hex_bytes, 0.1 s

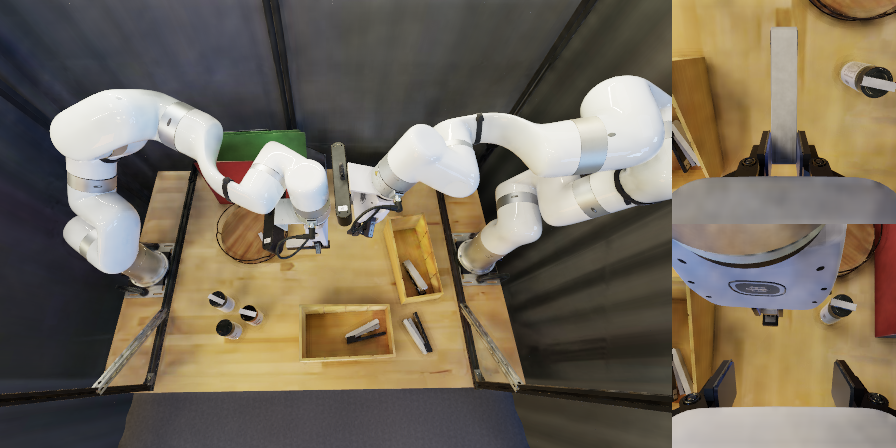R 37 679 340, -38 92 -1, -7 -2 100, 75. L -43 764 318, 4 100 0, -2 0 100, 21. Camera 1002, 0 90 43, 100 0 0

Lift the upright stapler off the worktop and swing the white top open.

8D97B48B97F790A7DF40C88D7EB79F7E87D97E8FFF
